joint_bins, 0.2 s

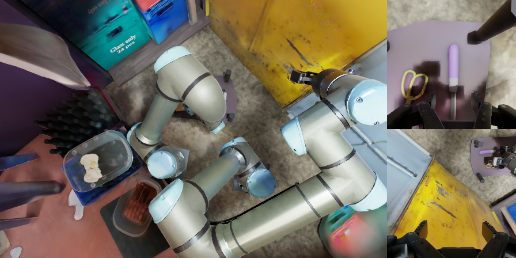R joints 45 -128 111 -96 -69 -40, 375 -258 742, 51 -1 -86, 1 100 0, 87. L joints 51 -48 137 -179 -90 -134, 389 65 140, 0 -1 -100, -99 -11 0, 62. Camera 86 10 1391, 10 10 -99, 17 -98 -9

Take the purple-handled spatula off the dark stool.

128 128 128 128 128 128 254 128 132 127 125 128 128 180
